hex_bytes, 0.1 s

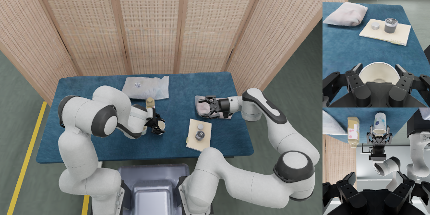R 240 960 576, -98 18 -4, 4 0 -100, 85. L 26 1143 547, 76 66 1, 4 -3 -100, 68. Camera 1225, 1 86 52, 100 -1 0

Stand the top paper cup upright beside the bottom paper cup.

8008008008008008000007FD801804800800800315
